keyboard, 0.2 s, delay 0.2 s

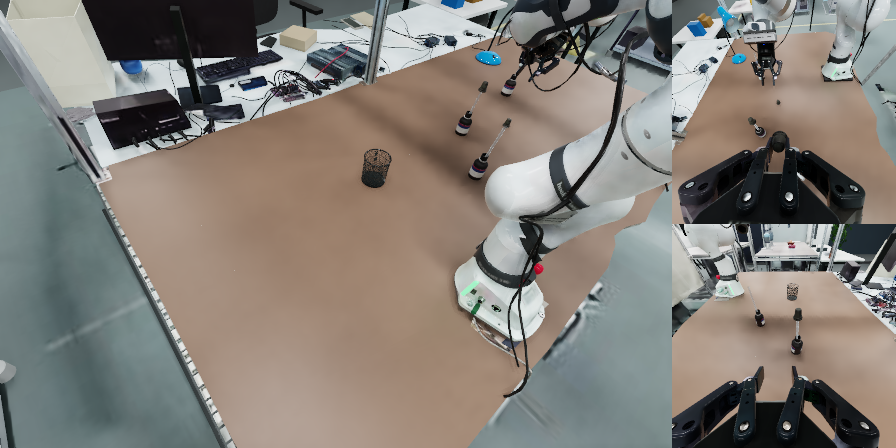R 753 533 1230, -56 67 -48, -65 -1 76, 47. L 578 363 964, 41 80 43, 66 6 -75, 21. Camera 755, 6 76 65, 100 -8 0

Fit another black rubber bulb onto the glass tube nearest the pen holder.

R> d7 f18 w2 i5 l6 L> a6 f15 s21 k4 j5 x21
